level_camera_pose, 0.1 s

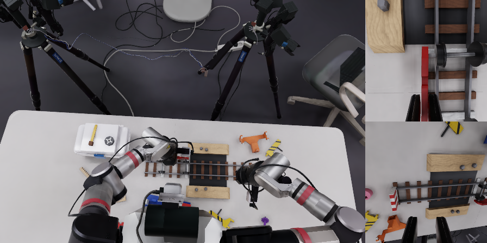R 255 1163 204, -18 98 7, -98 -18 3, 22. L -54 1305 331, 27 96 -3, -7 -1 -100, 8. Camera 1358, -1 93 37, 100 1 0
R564791301482598507402482503022 L487826333527596497493499400008

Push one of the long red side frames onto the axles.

R564791301482598507402482503023 L487826332526596496490499400000
